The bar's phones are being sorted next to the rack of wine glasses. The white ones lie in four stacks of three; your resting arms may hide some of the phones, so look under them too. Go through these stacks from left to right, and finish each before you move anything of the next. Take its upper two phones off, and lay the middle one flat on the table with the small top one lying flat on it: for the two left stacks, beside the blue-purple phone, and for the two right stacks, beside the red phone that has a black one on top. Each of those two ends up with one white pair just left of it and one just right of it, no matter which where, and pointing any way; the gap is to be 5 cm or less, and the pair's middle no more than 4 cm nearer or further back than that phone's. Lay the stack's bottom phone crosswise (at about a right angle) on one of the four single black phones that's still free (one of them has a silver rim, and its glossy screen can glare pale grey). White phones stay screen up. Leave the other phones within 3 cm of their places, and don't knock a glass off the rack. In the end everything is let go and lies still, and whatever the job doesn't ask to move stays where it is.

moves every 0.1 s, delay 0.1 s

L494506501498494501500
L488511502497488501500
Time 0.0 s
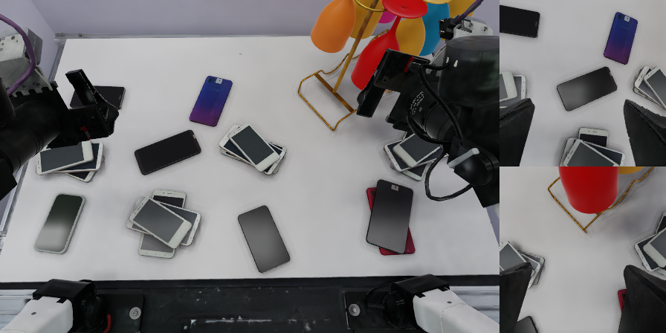C565 R561611332501553585598518488090 L433613329508549587597478504090

L481518504494480502500
L475524504492475502500
L471529504491471502500
L468529503491469502500
L467528502491468502500
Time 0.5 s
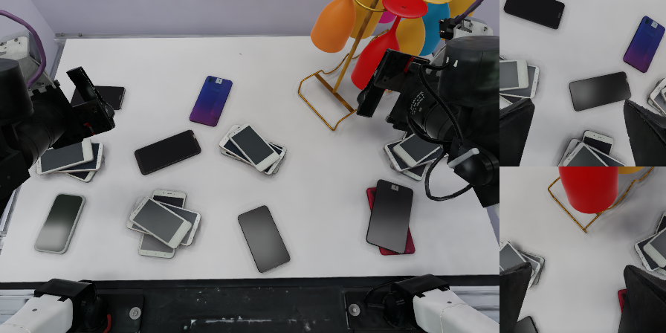C565 R561611332501553585598518488090 L427619331490556583595480525090

L467527501492468502500
L467526501492467502500
L467523501493467501500
L467520501494467501500
L466516502495467500500
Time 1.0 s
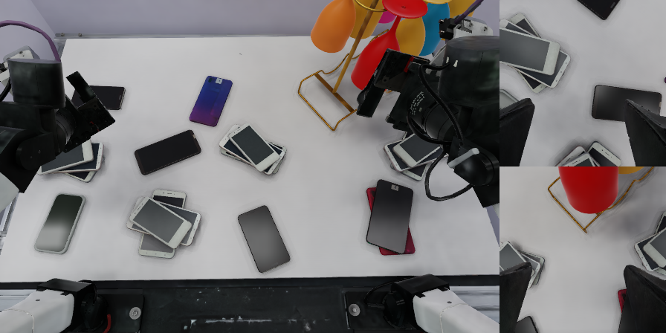C565 R561611332501553585598518488090 L417634332462567563579488560090

L465514502496467500500
L463515501495466500500
L465517499495467499500
L466519498494467499500
L466519497495468499500
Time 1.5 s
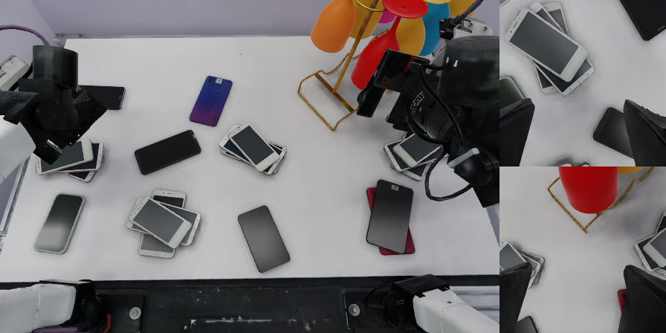C565 R561611332501553585598518488090 L407643334446574540552492585090

L466519497494468499500
L467520496494468499500
L467521496494468498500
L469522494495470498500
L472520493495473499500
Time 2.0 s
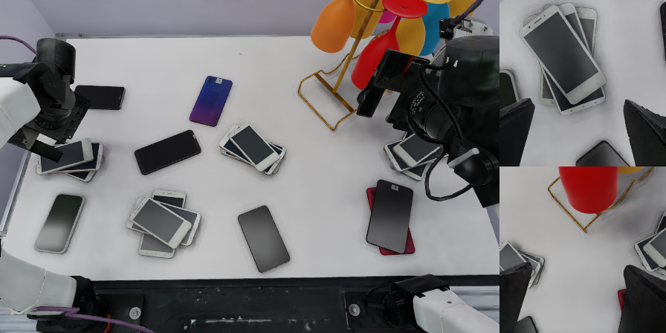C565 R561611332501553585598518488090 L397653336442580514518496598090

L477516492496477499500
L484513493496483500500
L489511493497488500500
L492509493497491500500
L493508493497493501500
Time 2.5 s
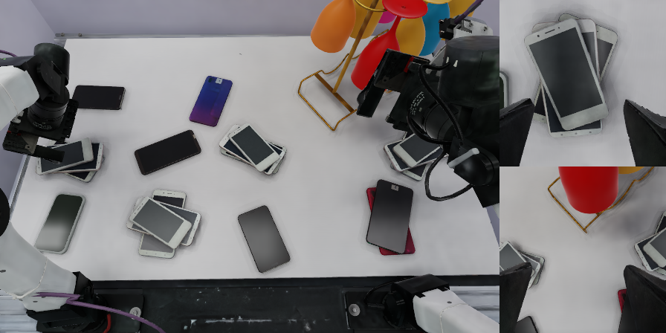C565 R561611332501553585598518488090 L392660337443582501499497600090

L494508493497494500500
L494508494497495500500
L494506494497496501500
L495506494497497501500
L495506494497497501500
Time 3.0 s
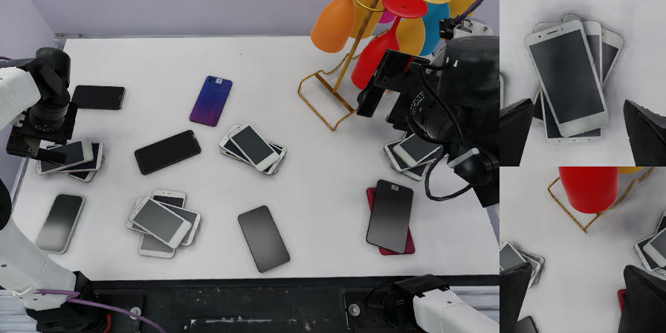C565 R561611332501553585598518488090 L391662336443582498495498600090

L496505494497498501500
L496505493497498501500
L496504493497498501500
L496503492497498501500
L496504492497498501500
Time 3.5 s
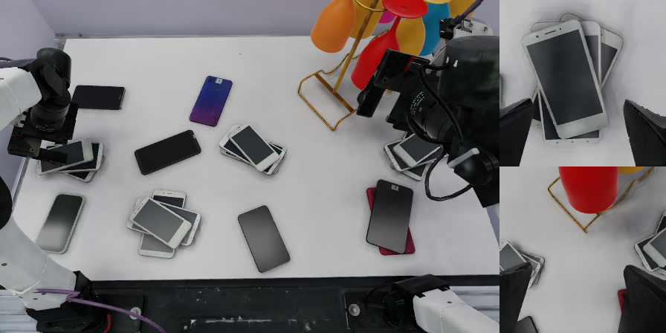C565 R561611332501553585598518488090 L391663337443582499494498600090

L496504492496498501500
L496503492497498501500
L497503492497499501500
L498501494
L499500496
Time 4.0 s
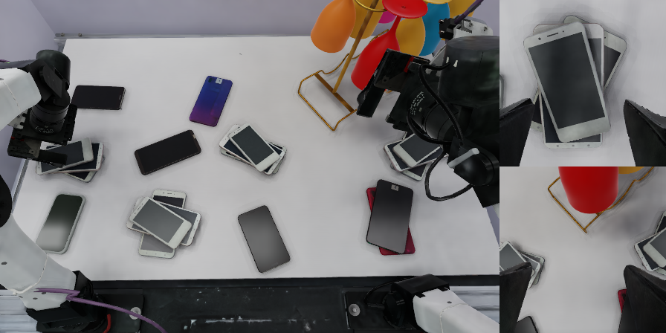C565 R561611332501553585598518488090 L390664336444582497493499600090

L499498498
L499498498
L499498498
L499498499
L499498500
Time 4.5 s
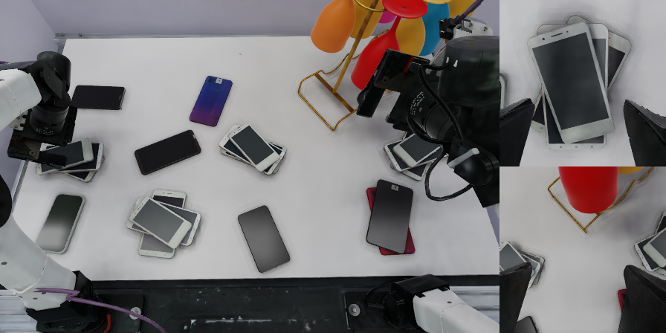C565 R561611332501553585598518488090 L390664335443582496493500600090

hold
hold
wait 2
L498505499
L496510497500499500500
L496511497
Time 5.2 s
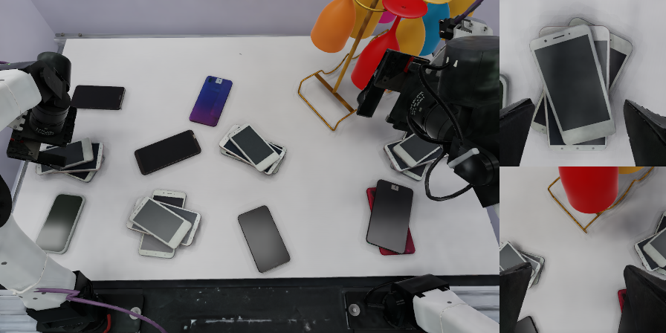C565 R561611332501553585598518488090 L390665334443582495492501600090

L496511501
L496511505
L497512505
L497513505
L497514504
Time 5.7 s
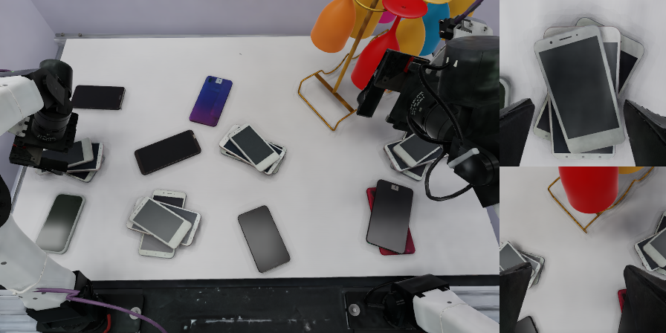C565 R561611332501553585598518488090 L390667333443582494492501600090

L497514504
L498514503
L498511503
L498508504
L498505504
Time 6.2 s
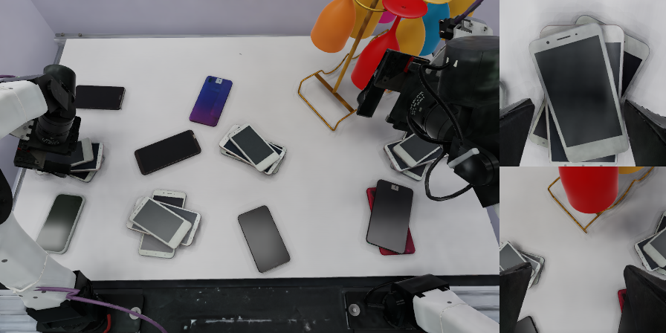C565 R561611332501553585598518488090 L390671333443582494492501600090

L498505504
L498505504
L498505503
L498504503
L498502502
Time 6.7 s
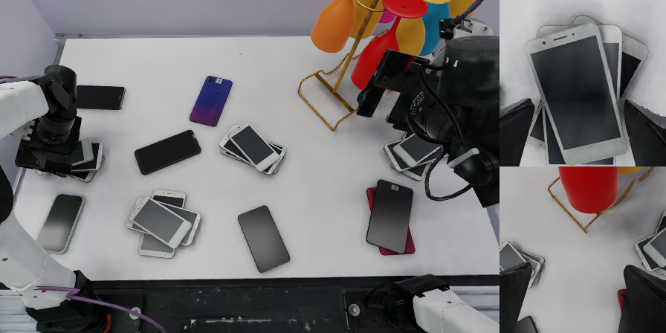C565 R561611332501553585598518488090 L389672333443582495492501600090

hold
hold
hold
hold
hold
L500500499499501500460
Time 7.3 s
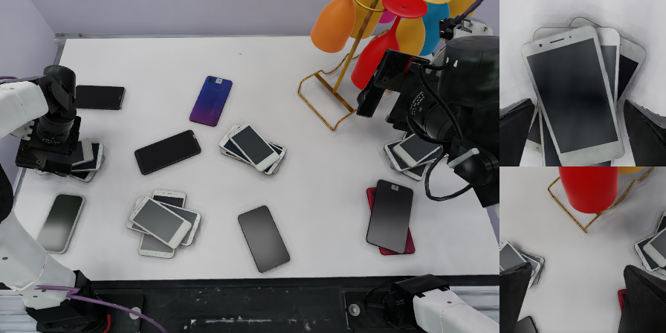C565 R561611332501553585598518488090 L389672334443582495491500600090

L501500500500501500460
L500500500500501500460
L500500499499501500460
L501500499499500500460
L501500499499500500460
